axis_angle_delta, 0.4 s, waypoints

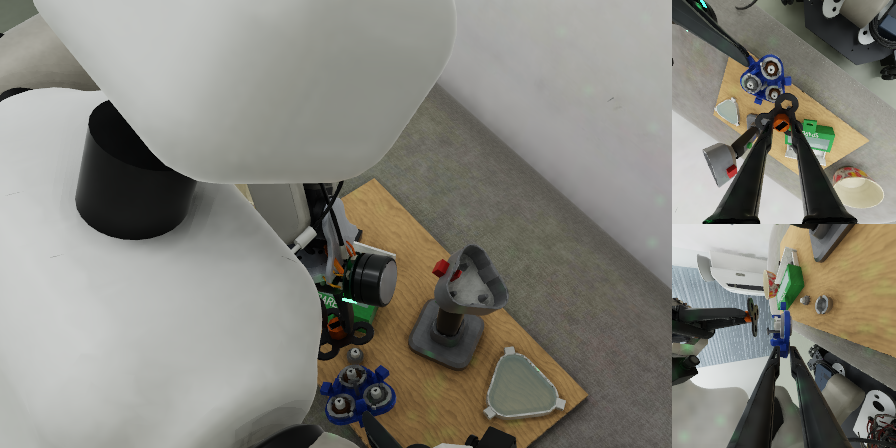R 141 -76 97, 21 92 -33, 0 -34 -94, 7. L 168 18 137, 5 -28 -96, -51 82 -27, 17. Camera -46 -261 819, 34 44 -83, 79 -61 0

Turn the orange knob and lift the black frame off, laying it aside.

right position: 0.0 0.0 0.0; rotation: -0.96 -0.17 -0.25 0.1; gripper: 0.0
left position: 1.8 8.5 -2.0; rotation: 0.32 0.15 0.93 27.6; gripper: 0.0
